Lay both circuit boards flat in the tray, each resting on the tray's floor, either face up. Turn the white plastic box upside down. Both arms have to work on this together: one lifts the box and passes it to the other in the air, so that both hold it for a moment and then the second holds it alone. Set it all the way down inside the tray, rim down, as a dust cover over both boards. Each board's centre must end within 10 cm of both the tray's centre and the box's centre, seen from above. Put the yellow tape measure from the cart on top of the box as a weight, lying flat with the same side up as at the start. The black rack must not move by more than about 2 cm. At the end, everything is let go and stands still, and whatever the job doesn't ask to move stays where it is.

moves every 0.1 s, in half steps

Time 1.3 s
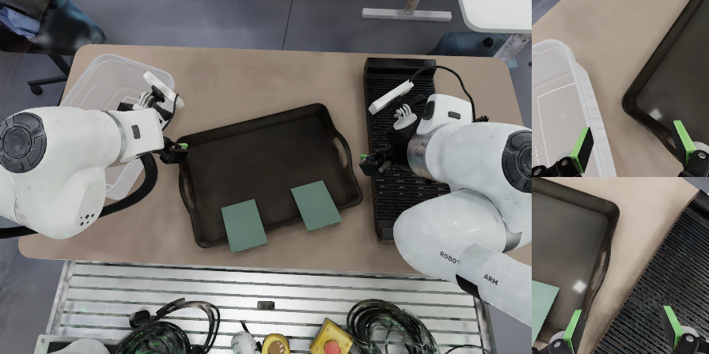C570 R559664328484586549581483556088e599553204 L449665335522585547583509445088e395555214

L509504489494494500500
L518506479486488501500
L535510463476478502500
L543510455468470502500
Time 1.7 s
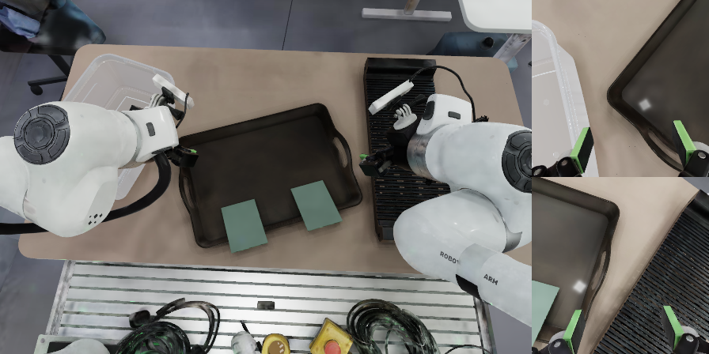C570 R559664328484586549581483556088e599553204 L454667329517591538589502454088e398555214

L552514446464466505500
L554514448462464505500
L554516448460462503500
L554516448460462501500
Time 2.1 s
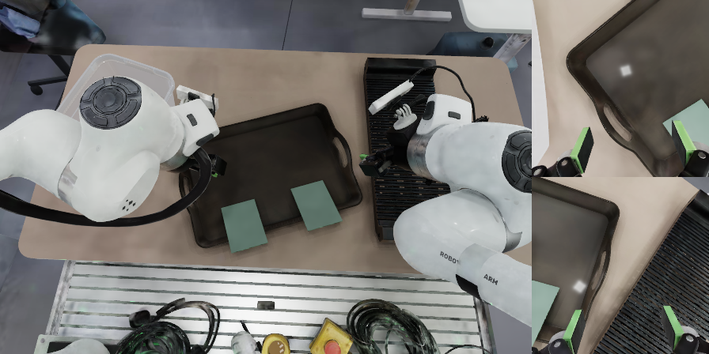C570 R559664328484586549581483556088e599553204 L465671317508599515598495480088e402555218

L556514446460464501500
L558516443460466503500
L558516443460466503500
L558518443462464503500
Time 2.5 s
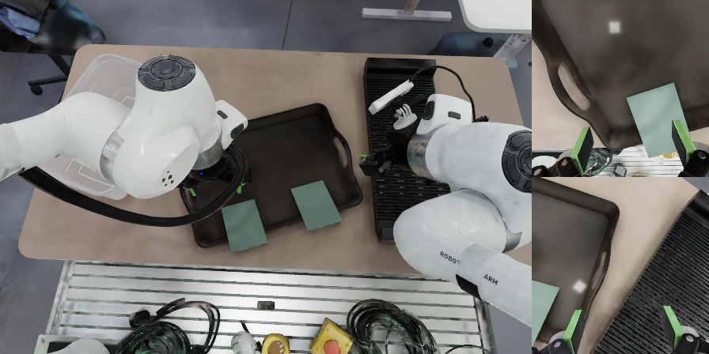C570 R559664328484586549581483556088e599553204 L477674304506599487600495508088e407556228

L556528446468470500500
L552536450474476502500
L541532461480482502500
L532522472486486501500
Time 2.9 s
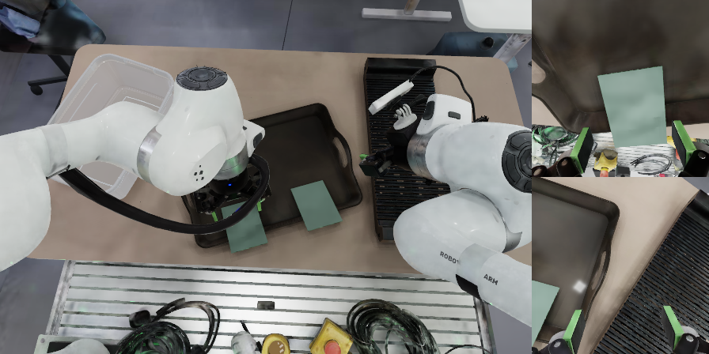C570 R559664328484586549581483556088e599553204 L486681295508595471597500525088e411559236

L515508489494492498500
L504502496
hold
hold
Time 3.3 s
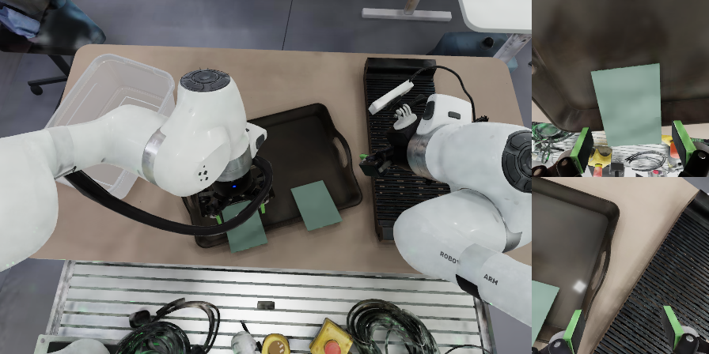C570 R559664328484586549581483556088e599553204 L487682294509595470596500527088e412559237

hold
L499518492
L503536486
L507546483
L509542487
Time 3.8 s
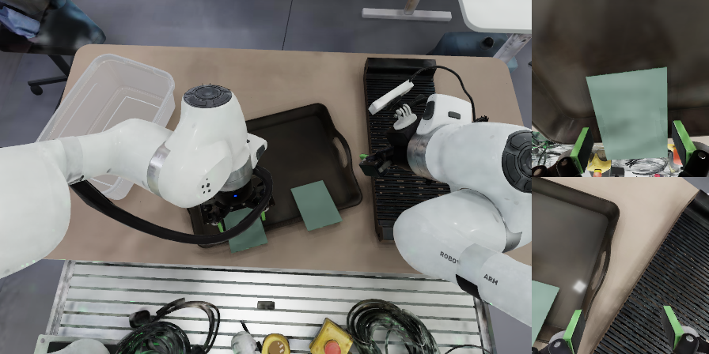C570 R559664328484586549581483556088e599553204 L488688291509595469596500527088e413560239

L504528494
L504522494
L504510496500500500460
L504506498500500500460
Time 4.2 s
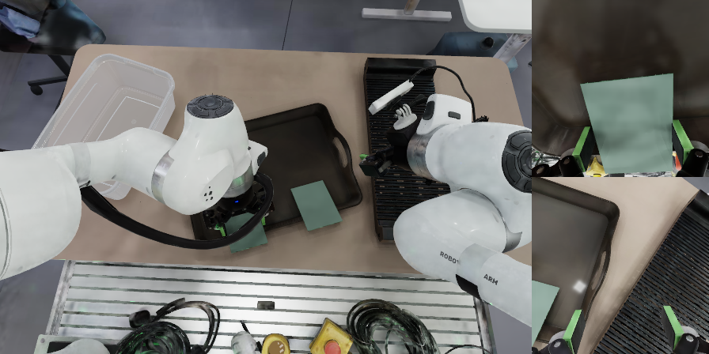C570 R559664328484586549581483556088e599553204 L488692290509595469596500527082e413561240

L502502500500500500460
L502502500500500500460
L502502500500500500460
L502502500500500500460
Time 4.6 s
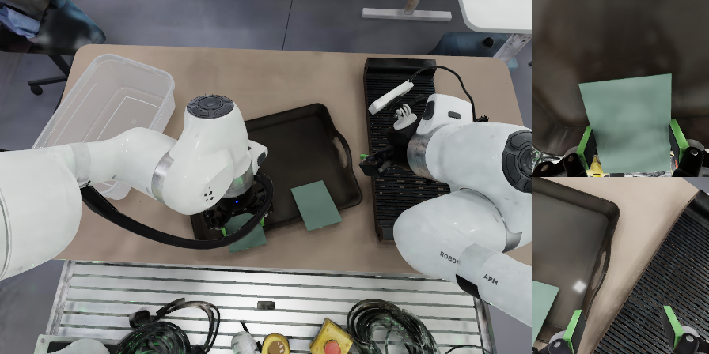C570 R559664328484586549581483556088e599553204 L488692290509595469596500527080e413561240

L501484516
L502464530502500502490
L497466572521500506490
L494482605535500513490
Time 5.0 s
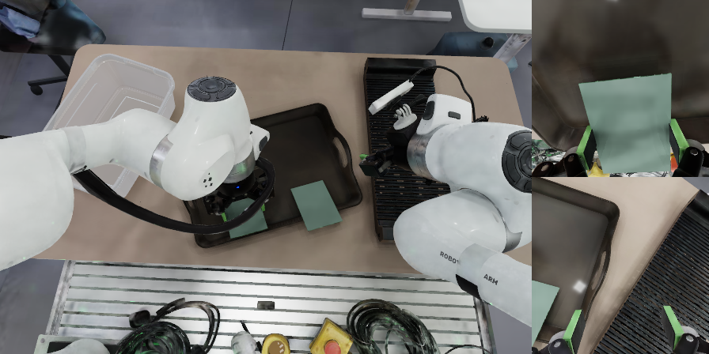C570 R559664328484586549581483556088e599553204 L488687300507597479596499527080e413561241

L496506611541498513490
L498512602535498511490
L497526572523500506490
L497534546510500505490
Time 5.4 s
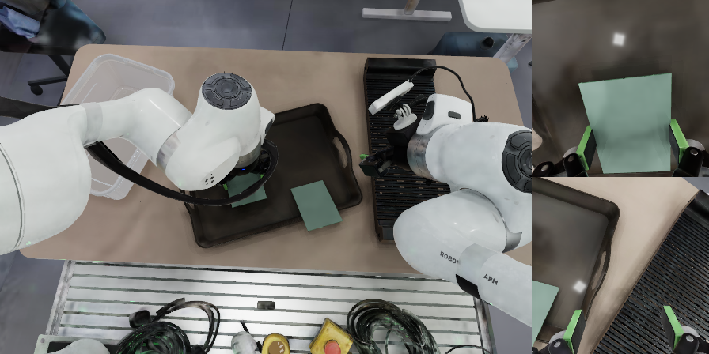C570 R559664328484586549581483556088e599553204 L487690318501600499596500527080e415563245

L500534522
L501524514
L500508502500500500514
L500504502500500500508
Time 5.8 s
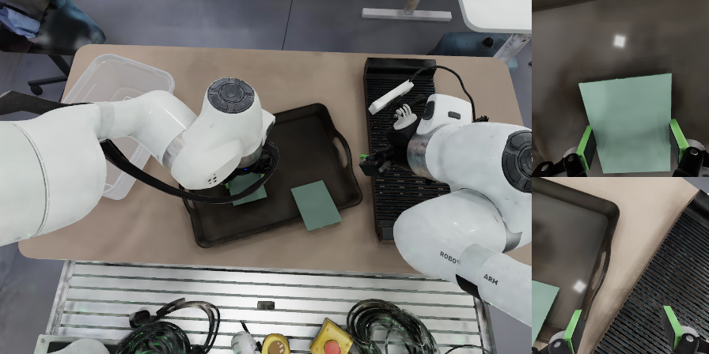C570 R559664328484586549581483556088e599553204 L488695320500600500596500527082e417565249

L498500502500500500508
hold
hold
hold
L498476502
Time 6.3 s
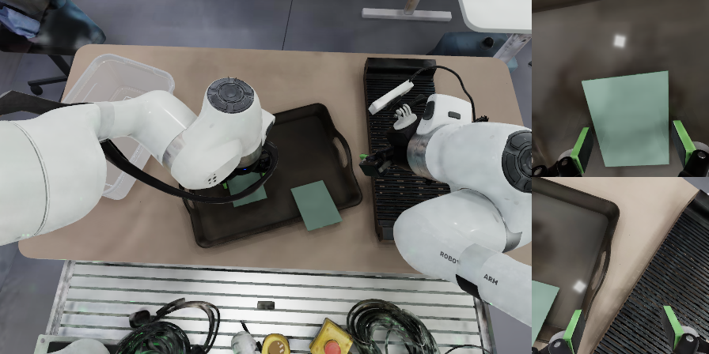C570 R559664328484586549581483556088e599553204 L488694320500600500596500527087e417565248

L496452502
L467420511500506498500
L441408518500510498500
L414408529500512496500
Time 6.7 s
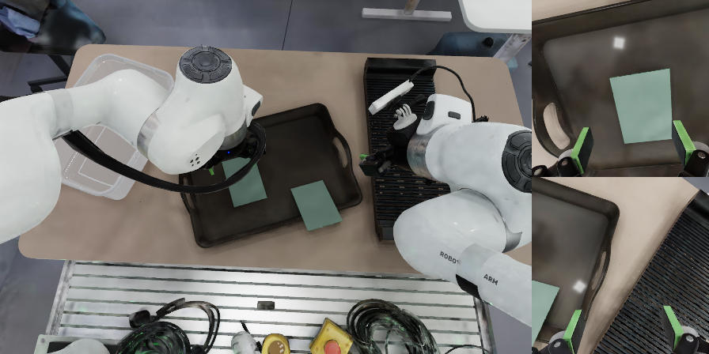C570 R559664328484586549581483556088e599553204 L480679324502600500597498522087e411560240

L408412527500516496500
L404418529498518494500
L400420532498518494500
L394438536497518492500
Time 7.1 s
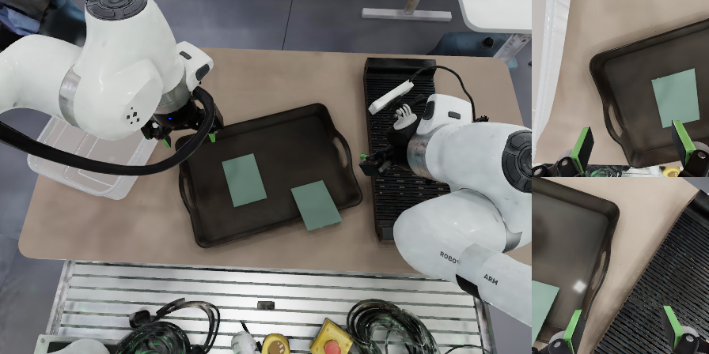C570 R559664328484586549581483556088e599553204 L459661331506600500599494510087e404556231

L389452538499520492500
R487506491490504497500 L379478541499524492485
R477510482482508495500 L379490541499526492485
R456514471465516491500 L379500543497526490479
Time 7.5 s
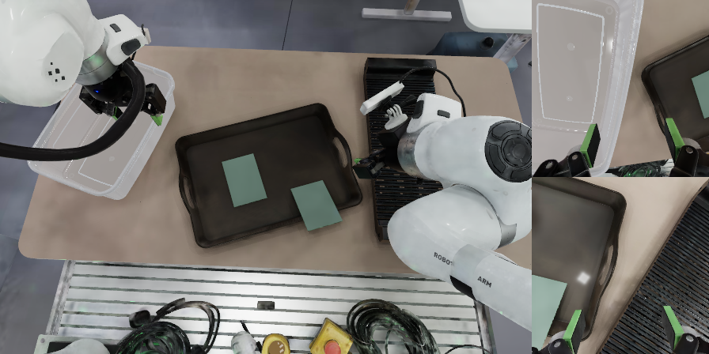C570 R556666325488591541583487554088e597553205 L434657340511599498599489492073e399556230

R447520466457520489500 L379500545497524490489
R435524461449522486500 L379500547497524492482
R435522463449524486500 L381500545499526492490
R435522459447524484500 L381500545499524492482
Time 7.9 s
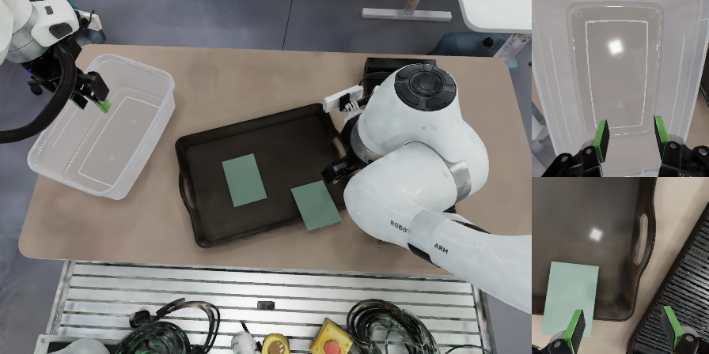C570 R544672316501600507591496542088e592555216 L408657349517599495595483474054e396558237

R433520461449522486500 L381500545499524490491
R435530463455520489500 L399512540498516494490
R441538464461518491500 L414524535498508496500
R454538471471512492500 L444528524
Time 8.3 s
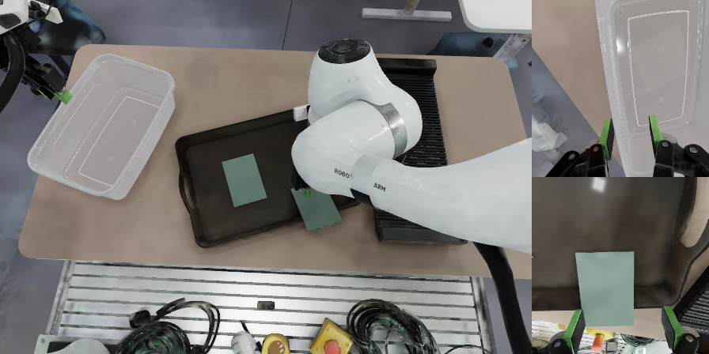C570 R531679307508597475595500530088e586560234 L388661357520598493591479465044e393561247

R462530479480508496500 L455520517
R481514491492504499500 L479508508
R494502496 L494502504
R500494500
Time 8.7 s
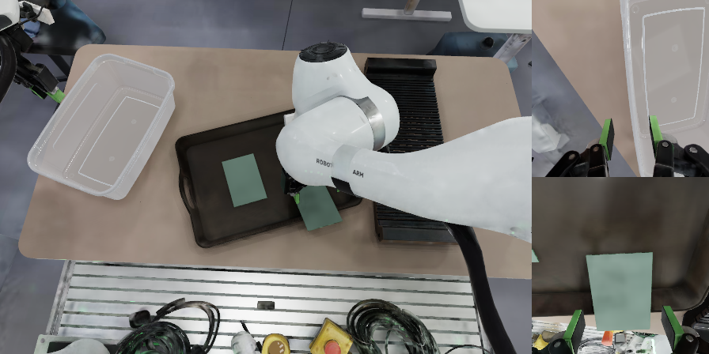C570 R528682305508595469596500528088e583563239 L383662358520598493591479465044e392562250

hold
hold
hold
R501518492
R501536486
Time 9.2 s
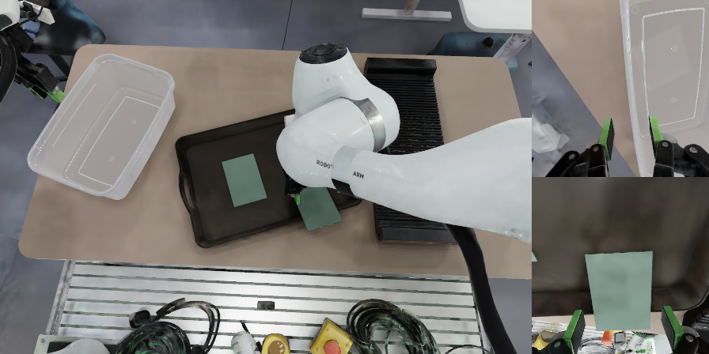C570 R528684304509595469596500528088e583563239 L383662358520598493591479465044e392562250

R501546486
R501542490
R502528494
R502522494
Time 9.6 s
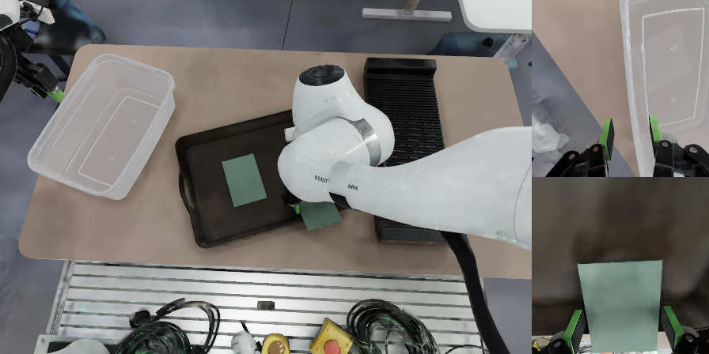C570 R529691302509595469596500528088e583564241 L384662358520598493591479465044e392562250

R500512498500502500460
R500506500500502500460
R498502502500500500460
R498502502500500500460
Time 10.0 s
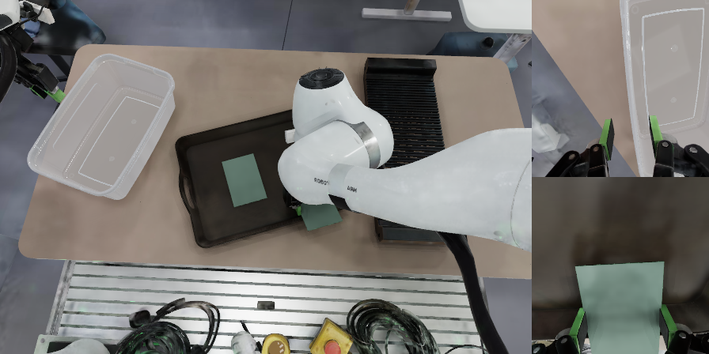C570 R529692301509595469596500527080e583564241 L384662358520598493591479465044e392562250

R498502502500500500460
R498502502500500500460
R491482515502500500490 L504518498
R484464527504500502490 L508538497500502500500
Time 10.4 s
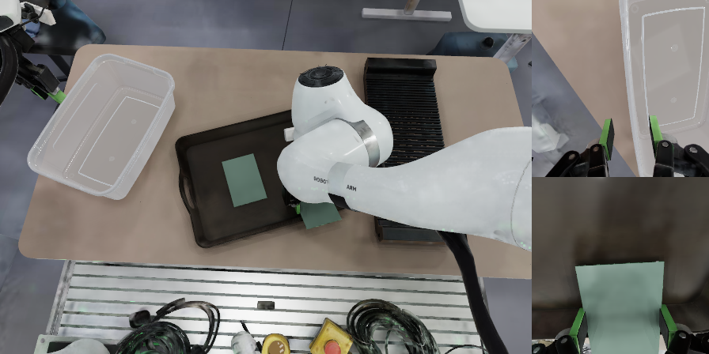C570 R527690303508595470596500527080e582564241 L384664358520598492591479465044e392563251

R465468563520500504490 L510558497
R450486588535500509490 L512562497
R445506594541500511490 L512554495
R452512584535500509490 L512546497
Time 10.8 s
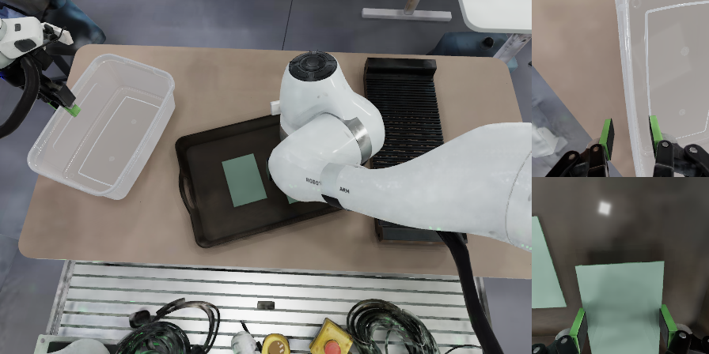C570 R518687320502600492596501527080e581565242 L386676357520598492591479465044e392564253

R469526565522500504490 L508534499
R477538542510500501490 L504526500
R490536521 L504514500502500500460
R495522512 L502506500502500500460
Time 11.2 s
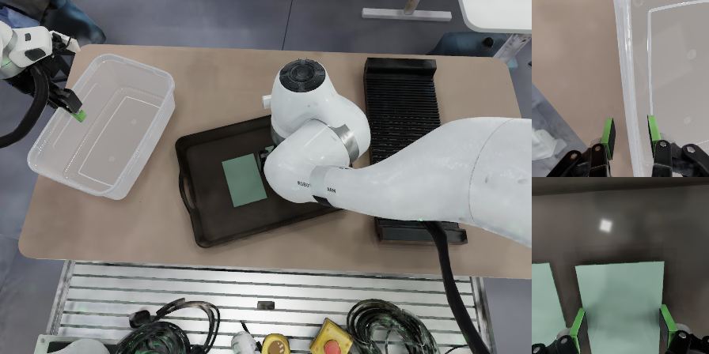C570 R514694327500600499596500527080e578569247 L387681357520598492591479465036e392565255

R500508502500500500514 L502500500500500500460
R498504502500500500508 L500500498500500500469
R500502502500500500508 L500500498500500500479
L500500500500500500488
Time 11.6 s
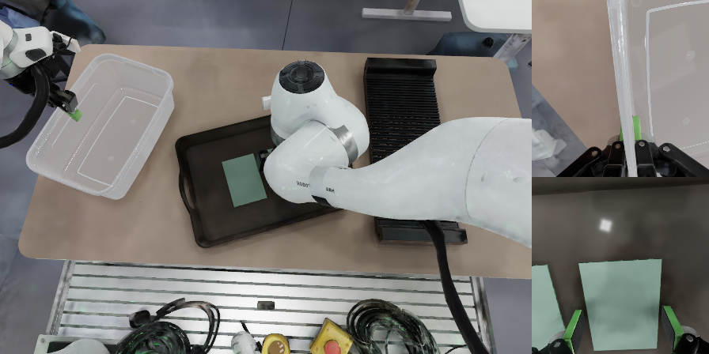C570 R514695328500600499596500527088e578570248 L387681357520598492591479465007e392565255

L500500500500500500493
L500500500500500500493
L500500500500500500493
hold
R500476502 L502478498
R500454502 L502456498502500500493
R504410502504500502500 L514420493508498499493
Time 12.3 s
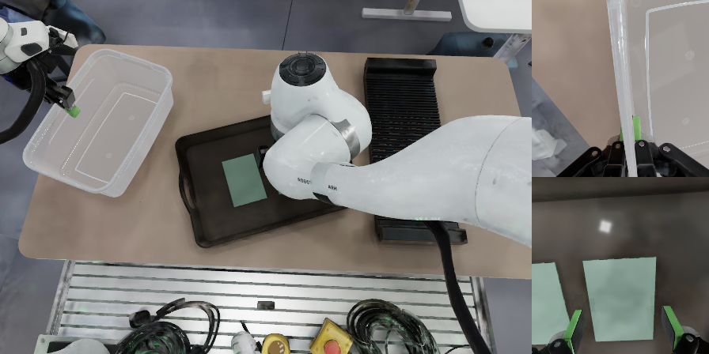C570 R514688329500600501596500527088e579568245 L388675357520598494591479465007e393563252

R504388504506502502500 L523404488512498499493
R507368510510502503488 L549408484520494497493
R509364513510502503488 L567420485526492494493
R509362517512500505482 L587438485535490491493
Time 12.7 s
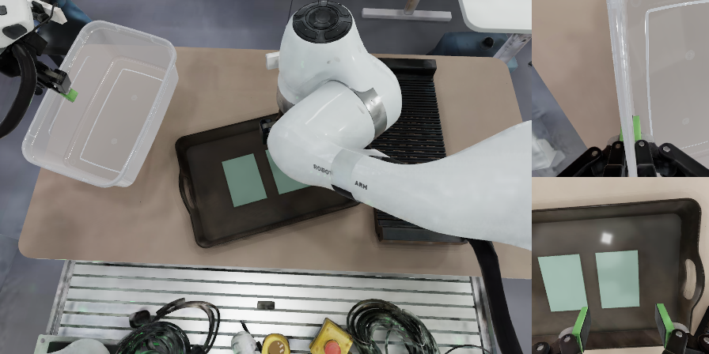C570 R515661332498600509597500526075e584561234 L399657356523597510592481465007e394557235

R509362515512500503491 L595448483539488491493
R507364516512502503484 L601458482543486491493
R509366517512502503492 L605462484543486491493
R508364521512502505485 L605462486545486491493
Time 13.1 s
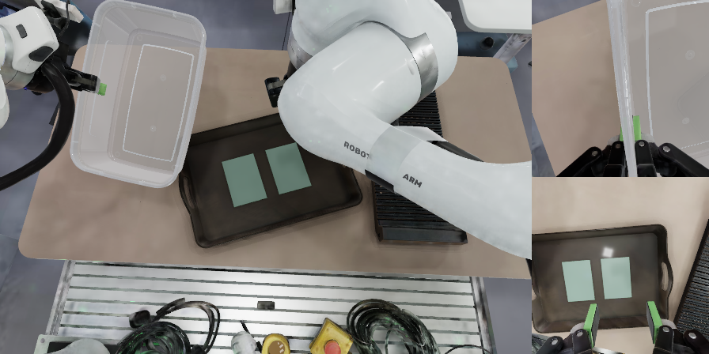C570 R516632336495598520597500525057e587557225 L420647353527587540594485469007e395555216

R504364522512500503492 L603460486543486491493
R480374530510500503492 L599460485543486491493
R459384541510502501500 L597460487541486491493
R445412548508502501500 L587466489537488491493
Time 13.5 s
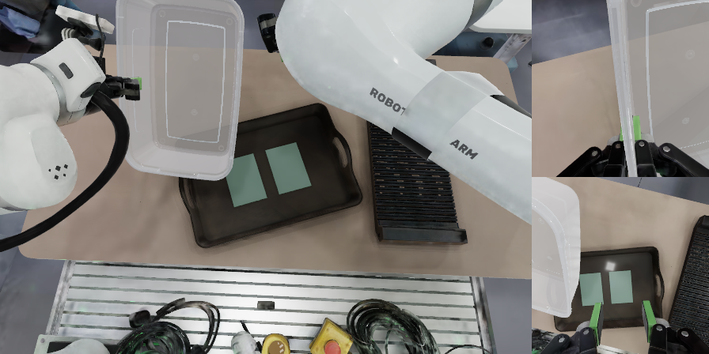C570 R511606343492596528597500525049e586558227 L441639350528569567596487474007e396555208

R445432546506502502500 L577470490534490493493
R458452533 L556476494526492494493
R470462522 L544480495520492497493
R487482511 L516488499508496499493
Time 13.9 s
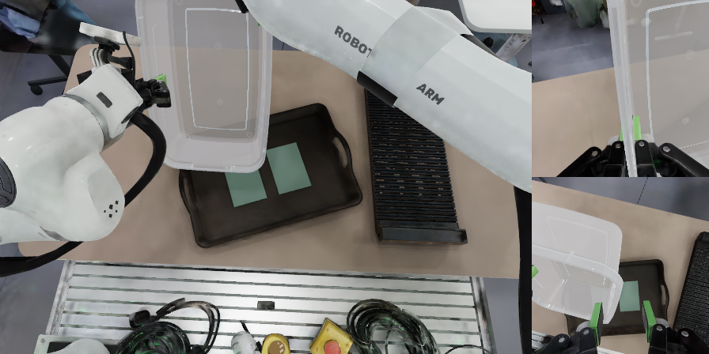C570 R503597349492595530597501524049e580563237 L452635349526557578596488476007e400555209

R496494506 L504494502
L496496502
L498494500
L500496498
L498496500
L498496500
L498496500
L500496500
L500496500
L500496500
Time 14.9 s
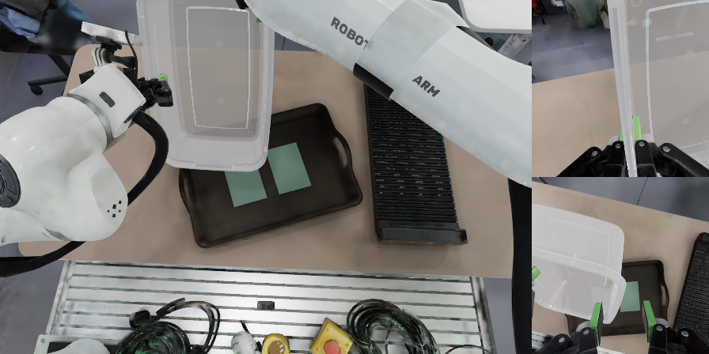C570 R503596350492595530597501524049e580564238 L452634349526557578597488477007e401555209

hold
hold
hold
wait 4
R496518506
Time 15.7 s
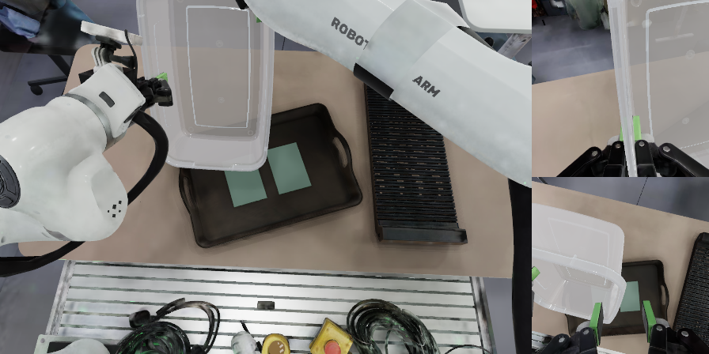C570 R503597350492595530597501524049e580564238 L452634349526556578597488477007e401555209

R495536514
R494556525502500502500
R494560529
R494556525
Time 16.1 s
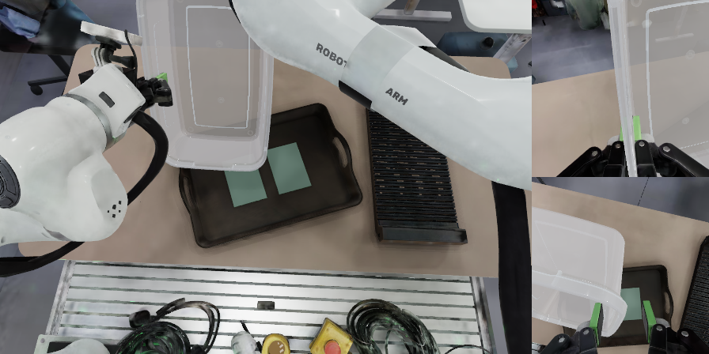C570 R502608354491595531597501524049e580564239 L452634349526556578597488477007e401555209

R494546521
R495532516
R497524512
R498512506500500500460
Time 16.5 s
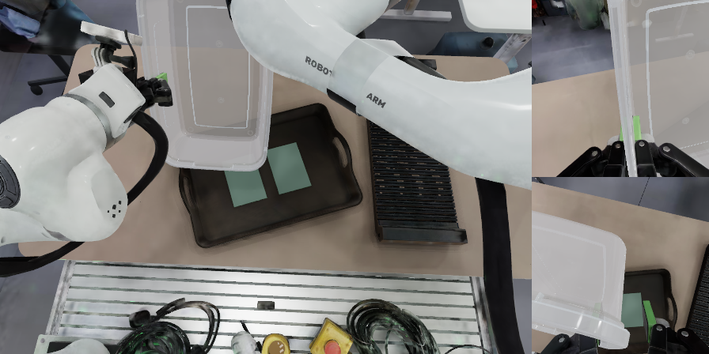C570 R501614356491595531597501524047e579565241 L452634349526556578597488477007e401555209

R498506504500500500460
R500502502500500500460
R500500502500500500464
R500500502500500500473
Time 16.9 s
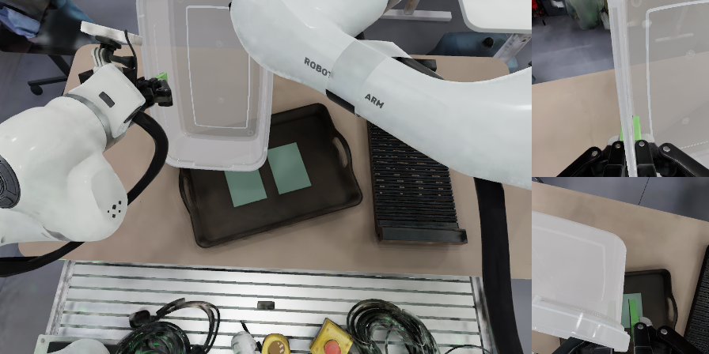C570 R501614356491595531597501524014e579565241 L452634349526556578597488477007e401555209

R500500502500500502482
R500500502500500500490
R500502502500498500490
R502500502500498500490
hold
